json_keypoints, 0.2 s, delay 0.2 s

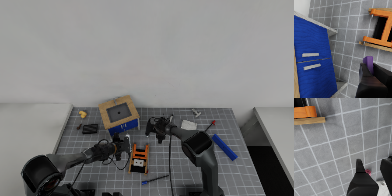R 359 -113 69, 23 -9 -97, 95 -17 24, 34. L 267 109 114, 47 -26 -84, -88 -11 -46, 10. Camera -78 -27 965, 63 1 -78, 1 -100 0
{"right": {"points": [331.3, -102.6, 184.9, 333.0, -108.6, 62.0, 384.8, -118.1, 75.1]}, "left": {"points": [210.2, 141.1, 214.4, 253.9, 107.9, 106.7, 280.0, 111.1, 120.4]}}

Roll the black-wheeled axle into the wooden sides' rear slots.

{"right": {"points": [331.4, -102.5, 184.9, 332.6, -108.6, 61.9, 385.4, -118.2, 75.3]}, "left": {"points": [219.9, 112.2, 193.3, 242.3, 47.1, 94.5, 261.5, 48.0, 100.3]}}
